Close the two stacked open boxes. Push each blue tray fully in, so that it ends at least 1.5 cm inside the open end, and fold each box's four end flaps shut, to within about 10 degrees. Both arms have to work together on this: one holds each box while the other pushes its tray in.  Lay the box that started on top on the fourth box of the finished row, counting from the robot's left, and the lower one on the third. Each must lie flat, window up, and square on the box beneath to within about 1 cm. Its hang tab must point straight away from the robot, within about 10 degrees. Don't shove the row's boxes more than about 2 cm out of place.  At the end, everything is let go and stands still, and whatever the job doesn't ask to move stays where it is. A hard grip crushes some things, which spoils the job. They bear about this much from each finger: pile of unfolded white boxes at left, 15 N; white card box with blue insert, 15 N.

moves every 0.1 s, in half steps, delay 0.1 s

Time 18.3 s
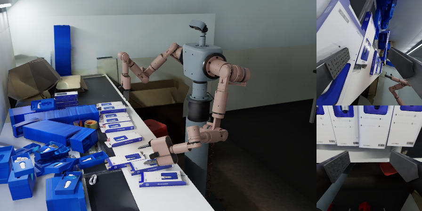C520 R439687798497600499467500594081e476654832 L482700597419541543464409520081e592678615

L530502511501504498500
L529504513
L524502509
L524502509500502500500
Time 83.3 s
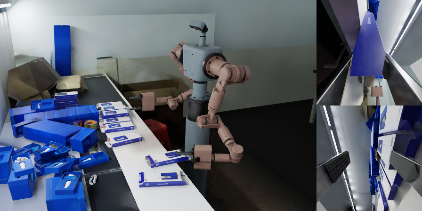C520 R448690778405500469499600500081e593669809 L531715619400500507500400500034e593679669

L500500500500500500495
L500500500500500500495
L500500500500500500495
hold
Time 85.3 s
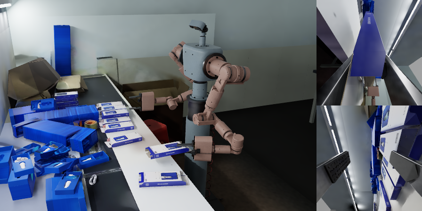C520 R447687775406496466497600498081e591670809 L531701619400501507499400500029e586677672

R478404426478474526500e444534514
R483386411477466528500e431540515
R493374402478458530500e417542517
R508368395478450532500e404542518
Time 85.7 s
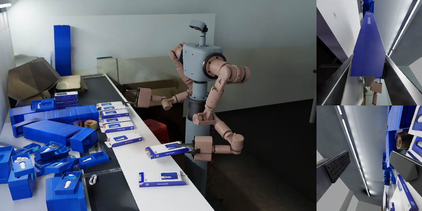C520 R443667759417474450482596479081e579677812 L531701619400501507499400500029e586677672

R524370394480446533500e391538518
R542378396485440531500e382532519
R557390402492436529500e374524520
R566410411499434525500e367516520
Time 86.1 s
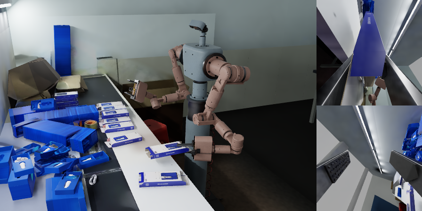C520 R450642738451451428477587456081e558684816 L531701619400501507499400500029e586677672

R572430424507434522500e365506519
R573454439516436521500e365494519
R568476454524438517500e366484517
R556494469529444513500e372476519
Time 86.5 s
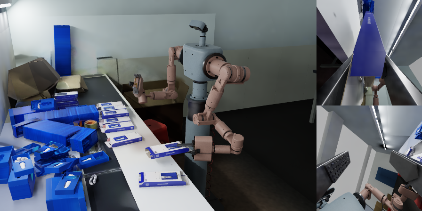C520 R465629723498453412489588453081e531684819 L531701619400501507499400500029e586677672

R545506482535452510500e382468521
R534516495538460507500e393462519
R521522507538468505500e404460518
R510524514537474505500e417460517
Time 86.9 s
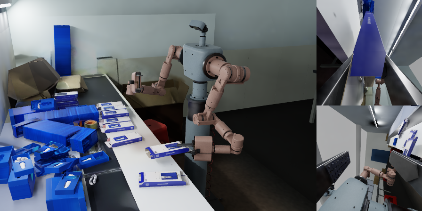C520 R475632720530476408499597474081e508678823 L531701619400501507499400500029e586677672

R502522518533480503500e429460515
R498518518527486501500e445466512
R495514515521492501500e461474509
R495508509512496502500e476484506
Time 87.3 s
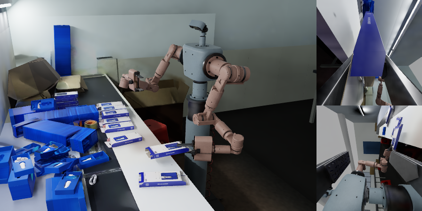C520 R476636723543496410500600496081e496671826 L531701619400501507499400500029e586677672

R497502503e489492502
hold
hold
hold
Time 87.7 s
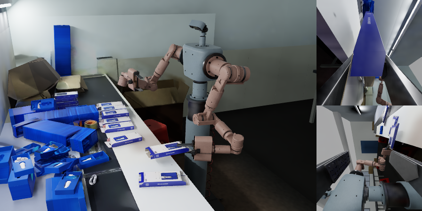C520 R475636724544500410500600499081e493670826 L531701619400501507499400500029e586677672

hold
L496496501501502503500e499500497
L480484503502508505500e496502492
L459470508503514510500e491502484
L439454516503522516500e485502477
L425438524503530520500e482504468
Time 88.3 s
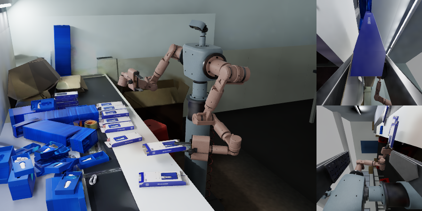C520 R475637724544500410500600500081e493670826 L525697621401495514504400499029e585677670

L416426533503536520500e478504462
L413416545501542520500e473502456
L416408557501548520500e469500450
L423404566500552517500e465498445
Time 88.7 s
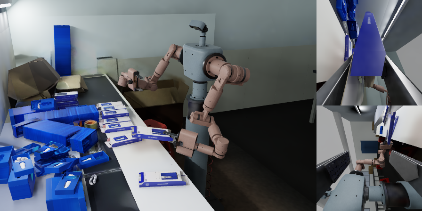C520 R475637724544500410500600500081e493670826 L508682629410481540517402492029e580677662

L432404575499556515500e461494443
L446408585496558511500e460490441
L461416590493558508500e457486442
L475426593490558503500e457482444
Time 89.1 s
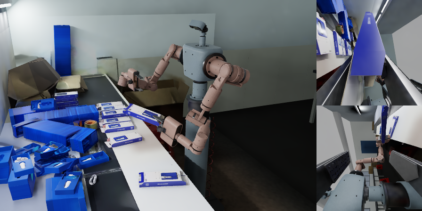C520 R475637724544500410500600500081e493670826 L495663645435474572521403484029e572676650

L489438590487556500500e457480444
L499450585484552496500e458478446
L508462577482548491500e461476450
L515474569482544491500e463474455
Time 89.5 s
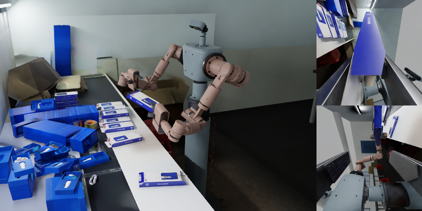C520 R475637724544500410500600500081e493670826 L493651664468483593512402486029e564672640

L519484558482538491500e467474461
L520490545483532489500e472476466
L517494536486526493500e476480472
L515498524489518494500e483484481
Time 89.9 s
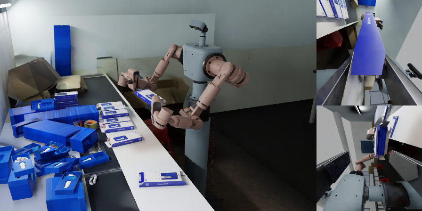C520 R475637724544500410500600500081e493670826 L497648675492496600502400496029e558668633

L510500514493510495500e491492490
L504500506e496496494
hold
hold
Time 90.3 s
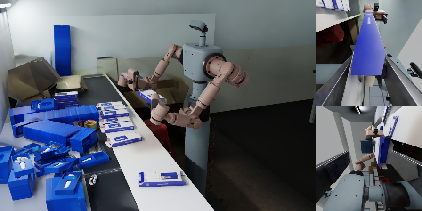C520 R475637724544500410500600500081e493670826 L499648678499500600500400500029e556666630

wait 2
R502502488
R503502475
R502500471
R502498471
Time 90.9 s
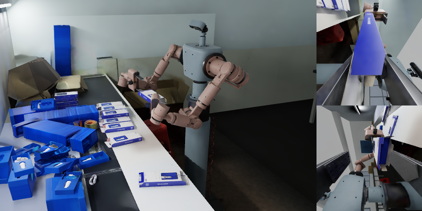C520 R476637721544500410500600500081e493670825 L499648678499500600500400500029e556666630

R502498471
R502500477
R506500479
R511500476
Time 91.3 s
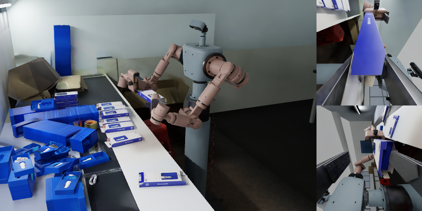C520 R476637716544500410500600500081e493669821 L499648678499500600500400500029e556666630

R512498472
R512498472
R512498472
R514500473
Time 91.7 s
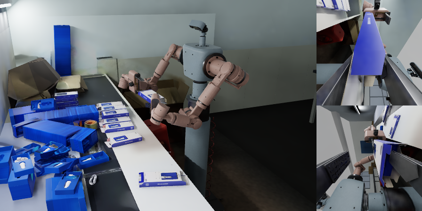C520 R478638710544500410500600500081e494670818 L499648678499500600500400500029e556666630

R514500473
R514498473
R508498484
R502498494
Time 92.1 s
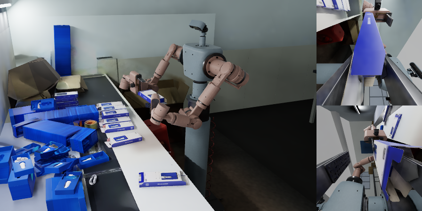C520 R480638705544500410500600500081e495670815 L499648678499500600499400500029e556666630

hold
R494500511
R488500521
R485500524
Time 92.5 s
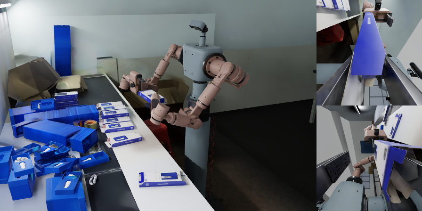C520 R480637706544500410500600500081e495670815 L499648678499500600499400500029e556666630

R485500524
R485500522
R485500524
R485500524
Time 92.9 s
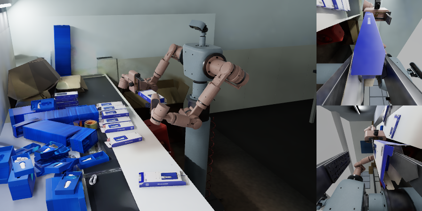C520 R478637711544500410500600500081e493669818 L499648678499500600499400500029e556666630

R484500526
R484500526
R485500522
R490476511
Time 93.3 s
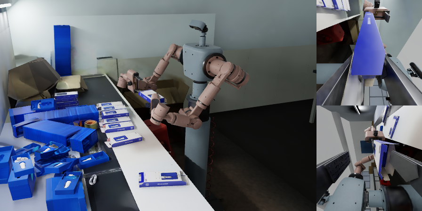C520 R475637716544500410500600500081e492668820 L499648678499500600499400500029e556666630

R493450502
R502464488
R510490478
R508500484
